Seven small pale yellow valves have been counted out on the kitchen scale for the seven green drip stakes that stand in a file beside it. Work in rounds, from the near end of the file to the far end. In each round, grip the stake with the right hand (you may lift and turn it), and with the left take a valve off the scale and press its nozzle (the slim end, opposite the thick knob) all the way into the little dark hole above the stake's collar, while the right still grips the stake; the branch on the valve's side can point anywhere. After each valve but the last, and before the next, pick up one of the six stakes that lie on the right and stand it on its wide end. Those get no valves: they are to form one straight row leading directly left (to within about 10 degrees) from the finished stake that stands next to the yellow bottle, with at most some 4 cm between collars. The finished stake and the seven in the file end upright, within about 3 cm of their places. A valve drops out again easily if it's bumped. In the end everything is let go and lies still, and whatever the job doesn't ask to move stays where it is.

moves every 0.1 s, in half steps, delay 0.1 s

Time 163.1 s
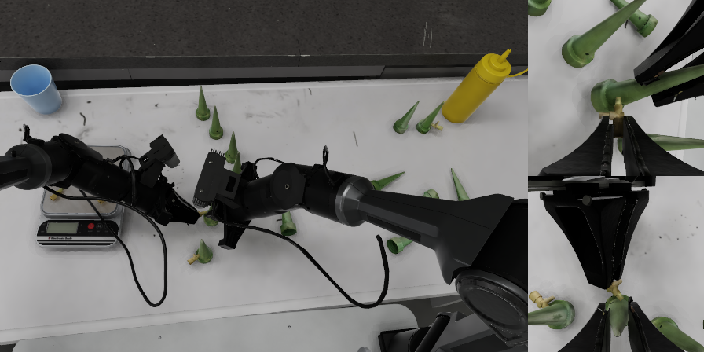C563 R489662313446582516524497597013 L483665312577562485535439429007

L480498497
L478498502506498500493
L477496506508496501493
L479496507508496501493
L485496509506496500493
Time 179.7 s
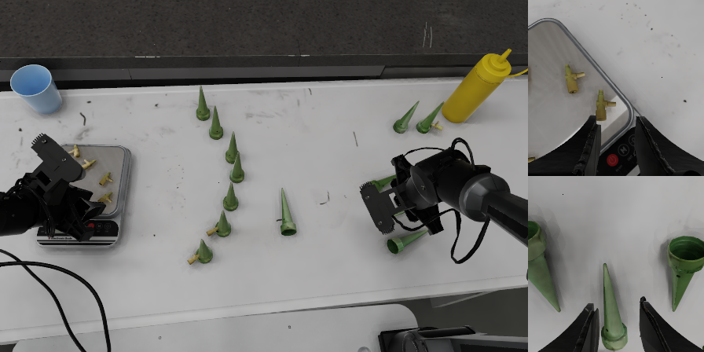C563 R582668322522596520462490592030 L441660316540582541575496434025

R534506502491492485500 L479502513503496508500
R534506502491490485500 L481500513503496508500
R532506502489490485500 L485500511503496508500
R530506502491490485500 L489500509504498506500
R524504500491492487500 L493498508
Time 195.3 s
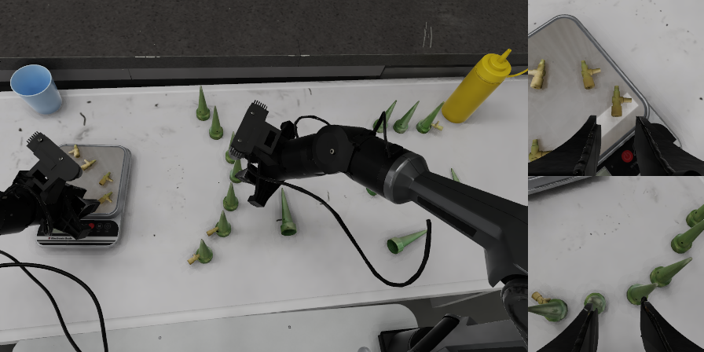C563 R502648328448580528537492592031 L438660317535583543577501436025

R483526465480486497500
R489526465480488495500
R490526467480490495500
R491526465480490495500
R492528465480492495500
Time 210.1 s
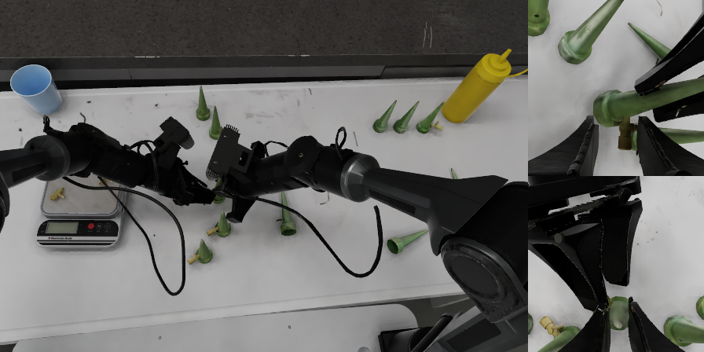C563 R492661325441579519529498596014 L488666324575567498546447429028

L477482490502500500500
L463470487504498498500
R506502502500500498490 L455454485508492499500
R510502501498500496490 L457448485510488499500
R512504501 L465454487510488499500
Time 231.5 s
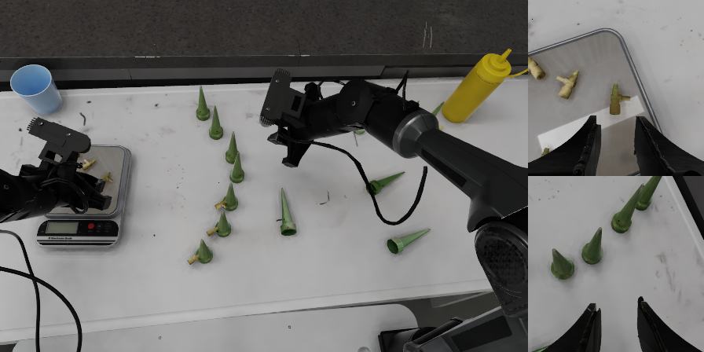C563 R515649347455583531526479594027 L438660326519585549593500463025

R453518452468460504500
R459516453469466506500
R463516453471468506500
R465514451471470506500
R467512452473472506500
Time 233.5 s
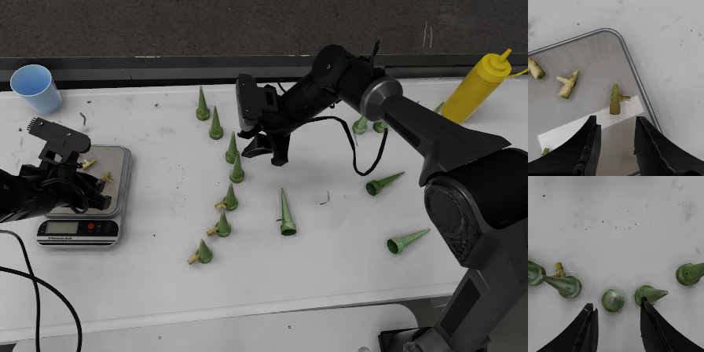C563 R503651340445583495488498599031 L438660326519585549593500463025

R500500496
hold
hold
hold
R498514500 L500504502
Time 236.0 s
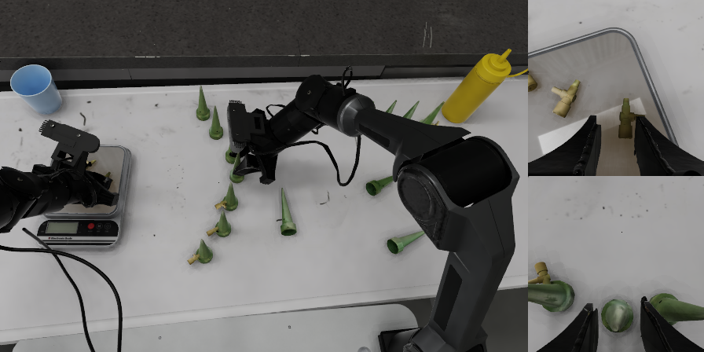C563 R500667339445583493489500599031 L438668330518585550594501465025

R502502498 L506500496
L506500496
L504500496
L502500498
hold
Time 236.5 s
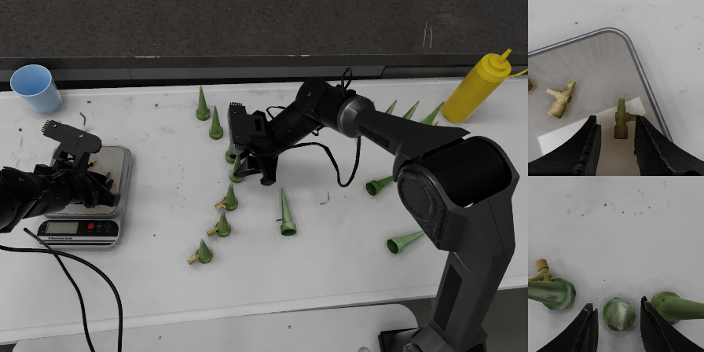C563 R500668339445583493488500599031 L439668330519585550593501464025

hold
hold
R500500500500500500469
R500500500500500500469
R500500500500498500483
R500500500500498500488
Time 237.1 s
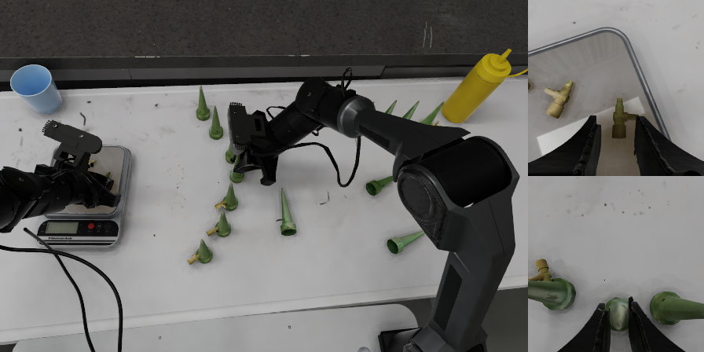C563 R500668339445583493488500599014 L439668330519585549593500463025

R500500500500500500488
R500500500500500500488
R500494500500502500490
R500490500500506500490
R504484500500518500490
R506478500500530500490
R508480505500540500490
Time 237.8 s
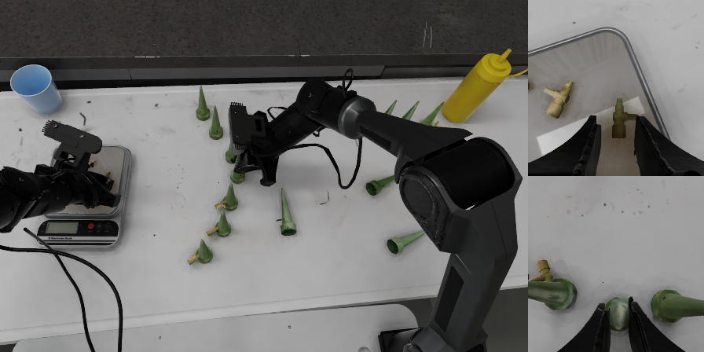C563 R501667338445583495492501600014 L439668330519585549593500463025

R508482507500546502490
R509488509500550502490
R509490511502552502490
R509492511502552502490
R511494513502550502490
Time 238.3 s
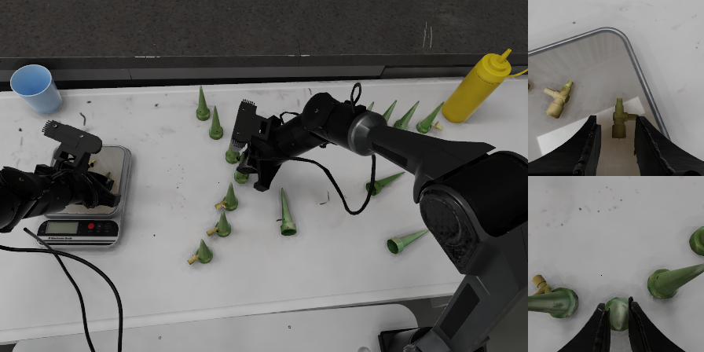C563 R502665338446584510521502598014 L439668330519585549593500463025

R511496515504550502490
R509498517504552500490
R507502517504548500490
R507504517506544500490
R507508517508530501490
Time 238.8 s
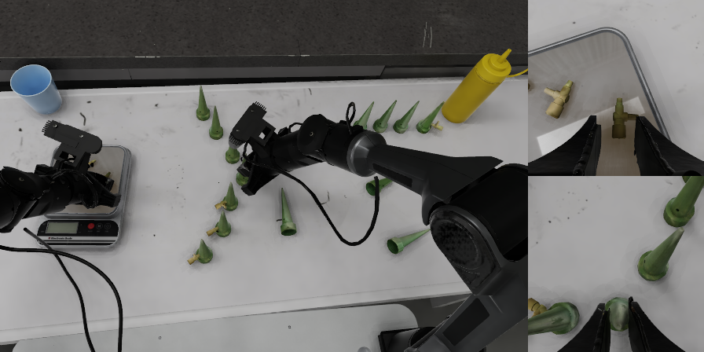C563 R503666337452584525552505585014 L439668330519585549593500463025

R507508521510520499490
R505506520510512499490
R505502518508508499490
R505502518508504499490
R505502516508504497490
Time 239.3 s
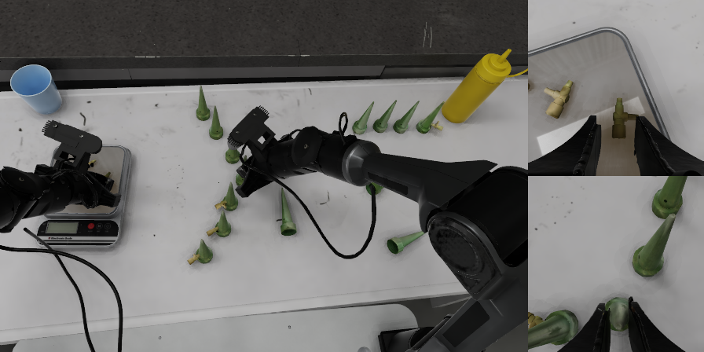C563 R503668337454584530560504580014 L439668330519585549593500463025

R507502517508502497490
R507502517508502497490
R507502517508502497490
R507502515506500496490
R503502510
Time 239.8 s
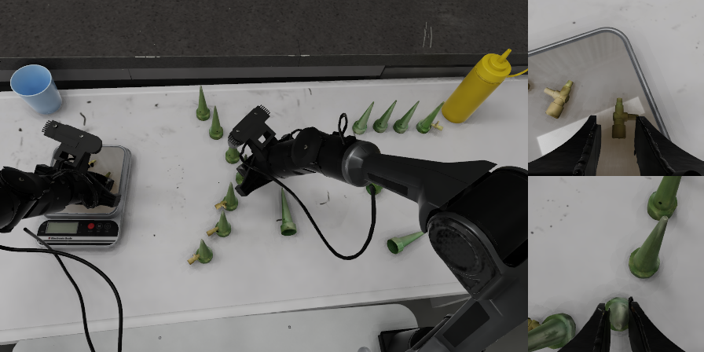C563 R503668339455583532562503579014 L439668330519585549593500463025

R504502506
R502500504
R502502504
hold
hold
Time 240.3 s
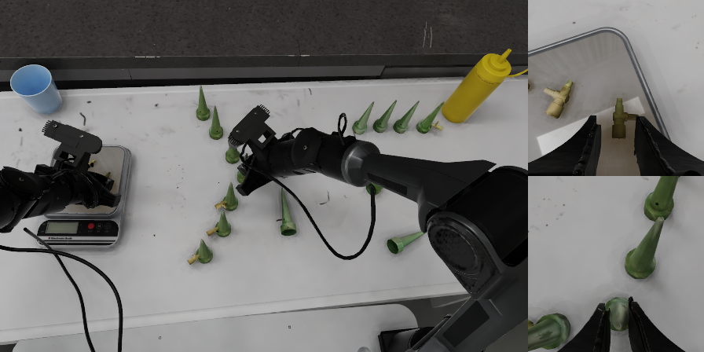C563 R504668339455583533561502579014 L439668330519585549593500463025

R500500502500502500530
R500500502500502500530
R500500502500502500522
R498494502502500502505
R498492502
R498494502
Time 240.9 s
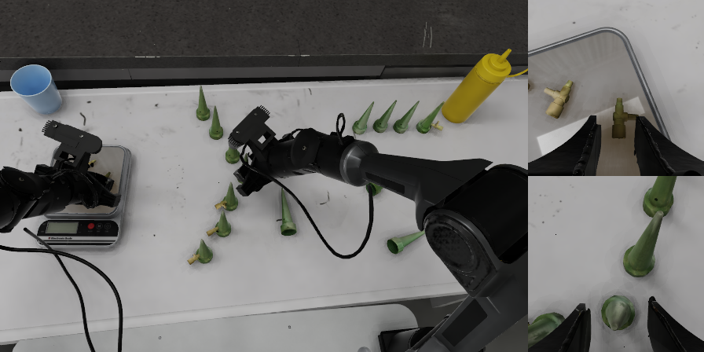C563 R504669339456584533561501579042 L439668330519585549593500463025

R498494500
R498496496500494500500
R499496492500486498500
R497496488498472496506
R493494481496460496506
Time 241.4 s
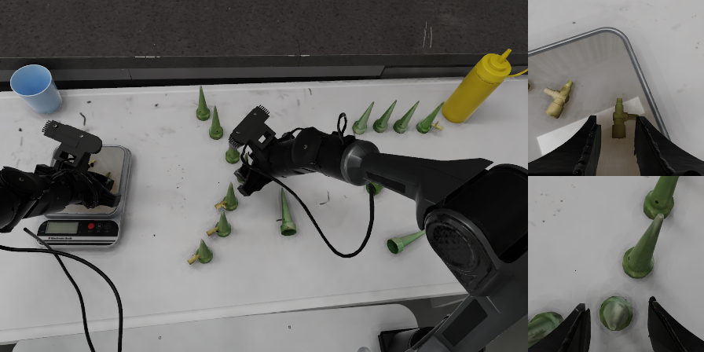C563 R504669339456584532558500581043 L439668330519585549593500463025

R493492483496456496506
R495496484496454496500
R497500484494456496500
R497502484494454496500
R497502484492454495500
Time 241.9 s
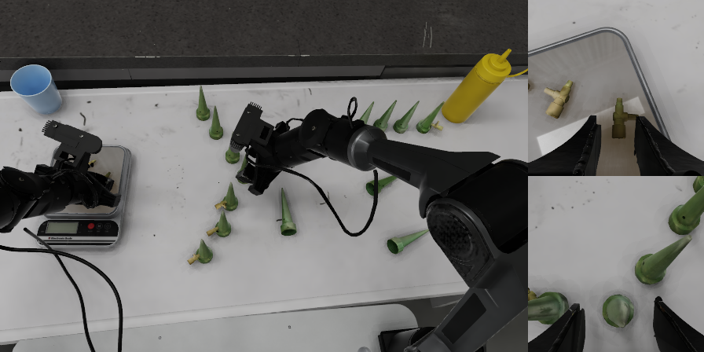C563 R504667339451585520534498594050 L439668330519585549593500463025

R499502482492452495500
R499504482492452495500
R500504478492452495500
R500504478492454495500
R500504478492454495500
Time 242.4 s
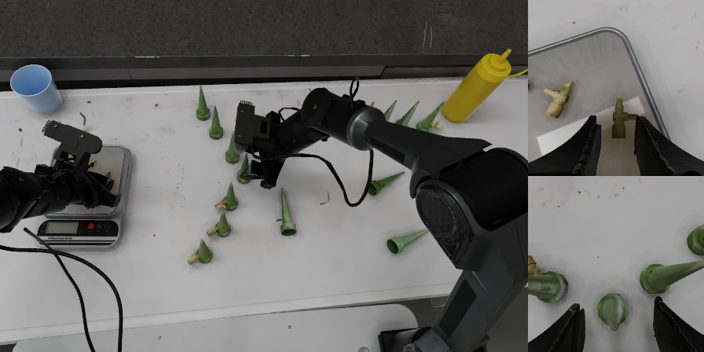C563 R504667339450586506505496600050 L439668330519585549593500463025

R502504478492454495493
R502504476490452495493
R500504476490454495491
R500504476490456497495
R497504480492466499495
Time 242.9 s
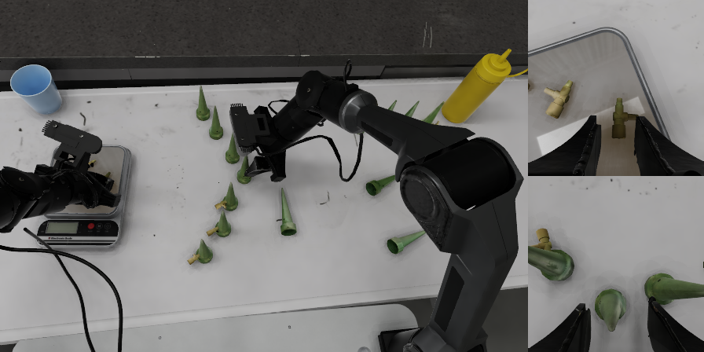C563 R504667340454588493476496597041 L439668330519585549593500463025

R497502484492474499500
R497500482490484499500
R498498478490490501500
R498496474488492501500
R498496474488494501500
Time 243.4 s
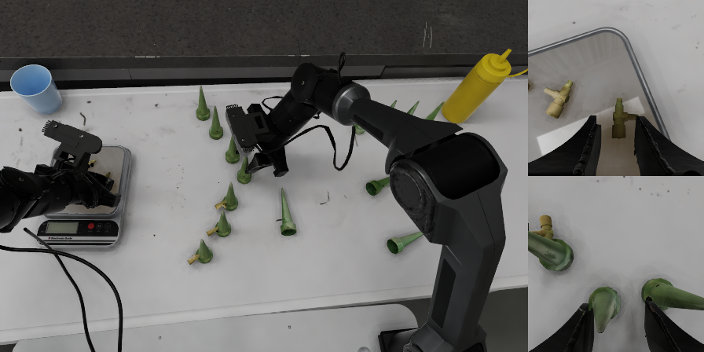C563 R504668341456589489465494593037 L439668330519585549593500463025

R498496474488494501500
R498498474488496501500
R498498478490496501500
R497498486494498502500
R497498492
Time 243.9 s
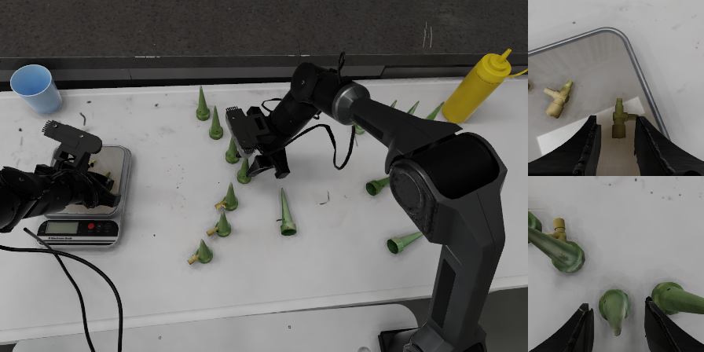C563 R505668339456589484463498593037 L439668330519585549593500463025

R496498496
hold
hold
hold
hold
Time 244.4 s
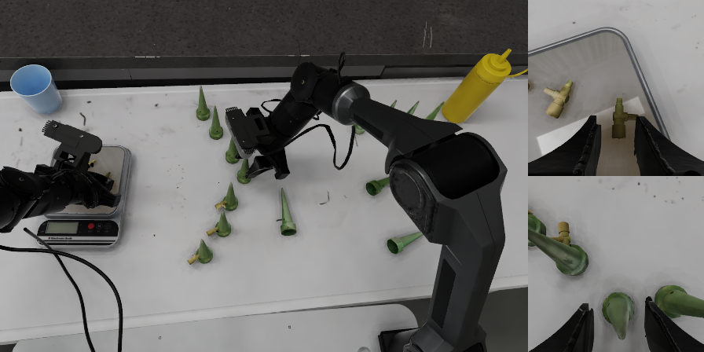C563 R504668338456588483463499593037 L439668330519585549593500463025

R500502498500500500463 L500500500500502500475
R500500498500500500463 L500500500500502500475
R500502498500500500477 L502500498500502500488
R500502500500500500488 L500500498500500500493
R500502498500500500488 L500500500500500500493
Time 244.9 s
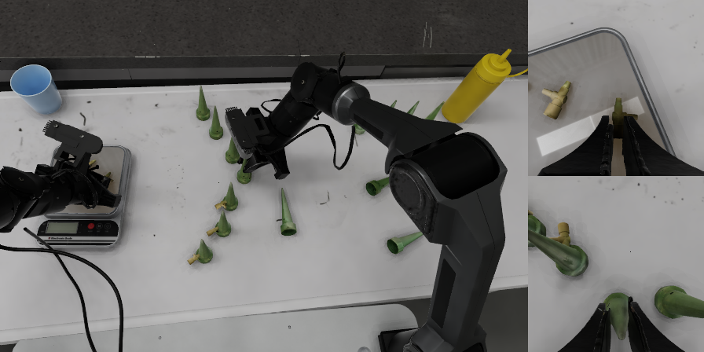C563 R504668338456588483463499593013 L440668330520585549593500462007

R500502498500500500488 L500500500500500500493
R500496498 L500498500
R502492500 L500496500
R494478500502502502490 L500488500
R486464501504506504490 L500480500
R460452503507514511490 L502472500500500498493
R435444507511522517490 L504468502498502496493
R441456508511520515490 L504476502
R433464511511524517490 L506482500498502494493
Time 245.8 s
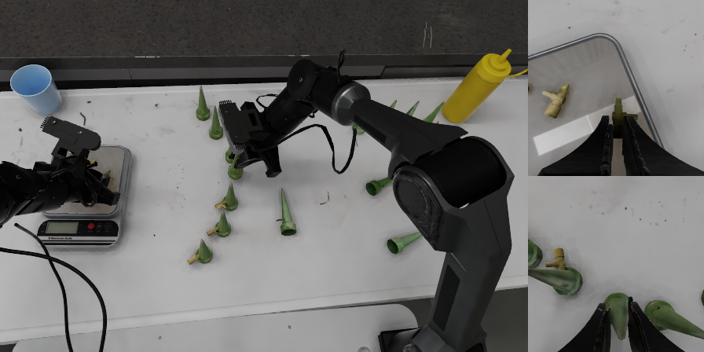C563 R498662338451586488468495595013 L440665329522585548592498461007

R427470515511528521490 L510486499497504490493
R428472519511530521490 L512486501497504490493
R420472520510532523490 L516486501497506484493
R414474522508534523490 L520490499497506480493
R420476522509532521490 L520492499497506480493
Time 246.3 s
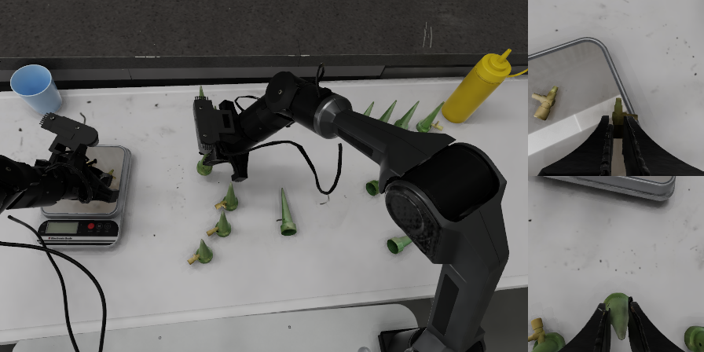C563 R484659338441580499483488598013 L443662329529585544591490459007

R418480524507534521490 L524496500496506478493
R416484526506536523490 L526500496494508475493
R424484529507534521490 L524500496494508477493
R432478529507530521490 L531498494496508474493
R440474530507528519490 L532498496496508470493
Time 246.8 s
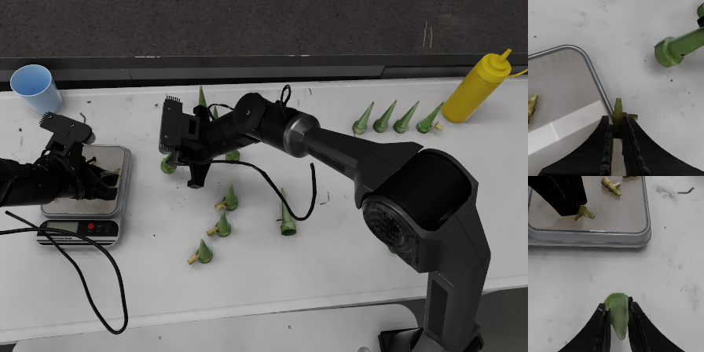C563 R468660338433573511503487599013 L446661329541581542587478456007

R458470531509522515490 L528498496498506474493
R474470528509514511490 L532498502498508476493
R486470527510510507490 L536498505498510478493
R490470527510508505490 L534498502497508480493
R492470527510506505490 L532494506499508484493
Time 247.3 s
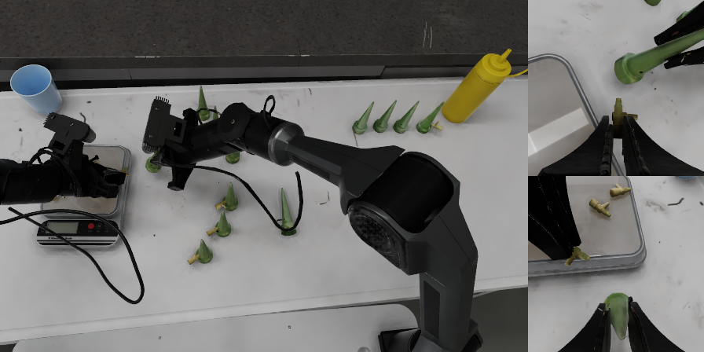C563 R463660338431570516512489599013 L449662330551576541583469453007

R494470526510506505490 L529492508499508486493
R497476520510504503490 L531492510499508488493
R499484514506502502490 L531492508499508488493
R499486508 L530494502499508488493
R500490504 L532494502499508488493
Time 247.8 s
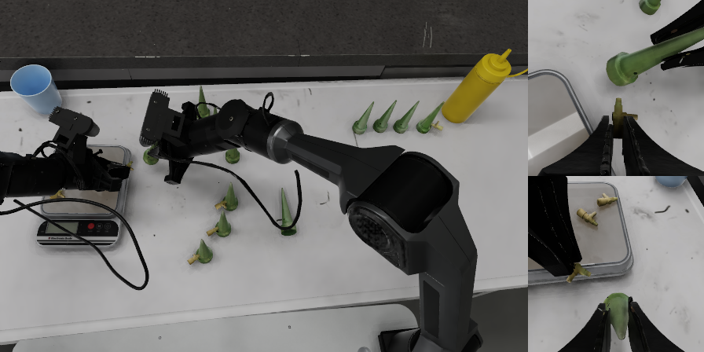C563 R462658341430569520514486598013 L450662333554574541581468452007

R500492502 L534492502499510488493
R502494502 L532490502499510490493
R502494502 L528490498499508490493
R502496502 L527492494497506490493
L525494490497506490493
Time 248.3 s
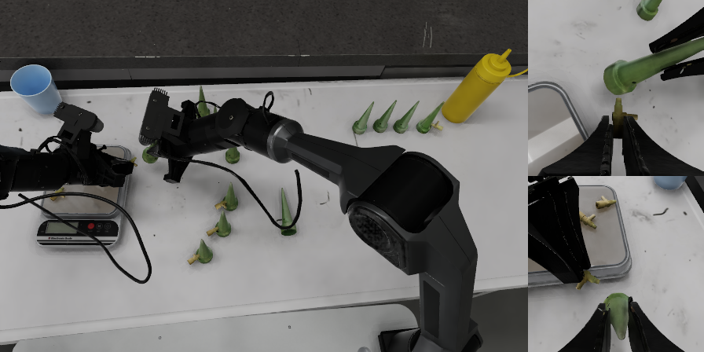C563 R462657342430568520514486598013 L451662335555573540580468450007

L525494492497506490493
L523494492497506490493
L519494493497504492493
L512494495498502494493
L506496498
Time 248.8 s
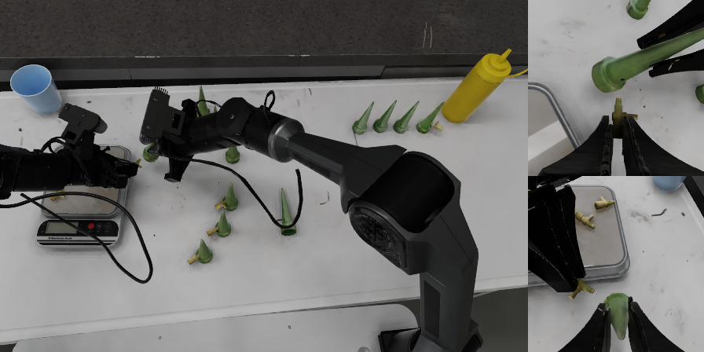C563 R462657342430568521514485598013 L454662334558572538578465449007

L504498500
hold
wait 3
L504500504
L507502509
L509502513
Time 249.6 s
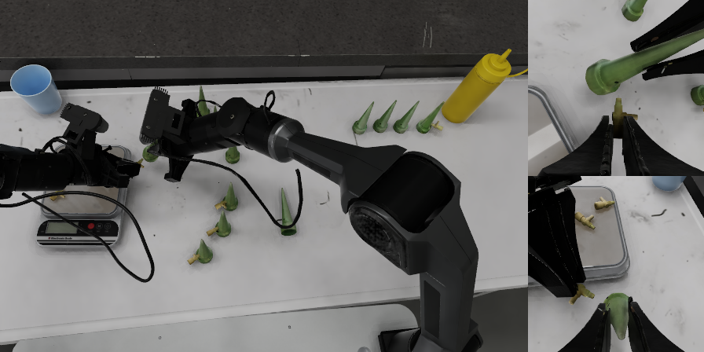C563 R462657342430568521514485598013 L455661334559571538577463449007

L509502515
L507502515
L501502510
L497502508
L496502506
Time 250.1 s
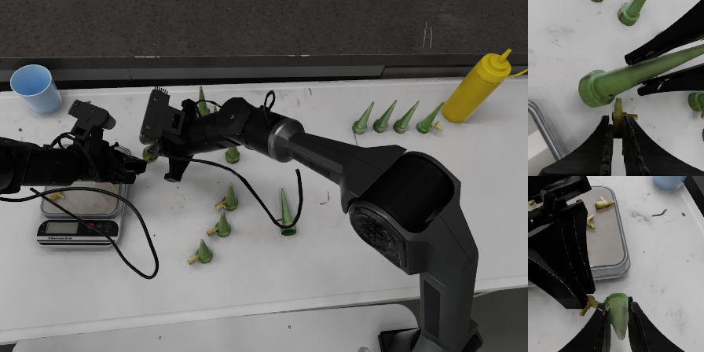C563 R462657342430568521514485598013 L457662336560571537577462448007

L496502506
L494500506
L494500506
L496500504
L496500502
hold
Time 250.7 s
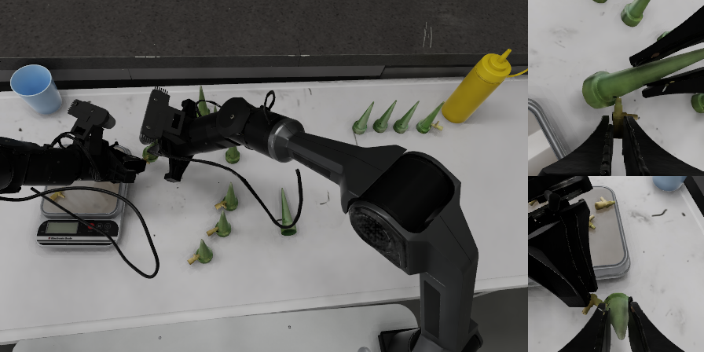C563 R462657342430568521514485598013 L457662336559571538578463449007

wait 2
L500498500
L502498502
L502498504
L504498504
L504502504
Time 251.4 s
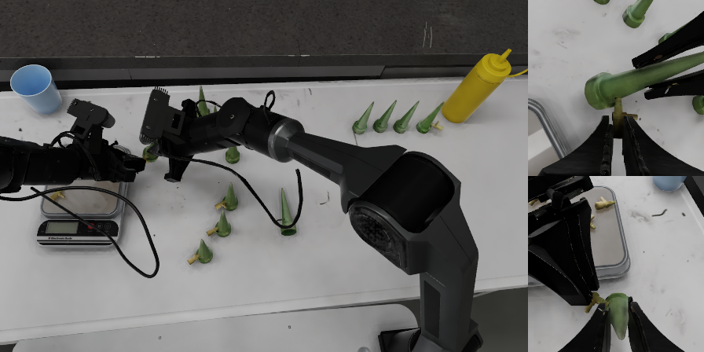C563 R462657342430568521514485598013 L457662337559571538578463449007

L504506504
L500504506
L497502508
L500500506
R498500498 L500500504
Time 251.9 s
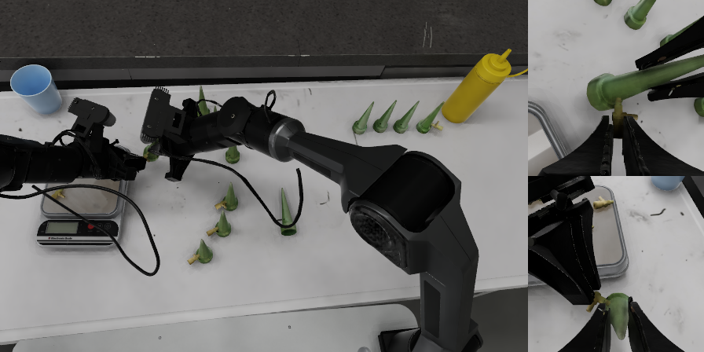C563 R462657342430568521515485598013 L457662338559572538578463449007

R496500496
R496500496
R496500496
R498500496
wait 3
L502502496
L507504492
L505504492
L505504492
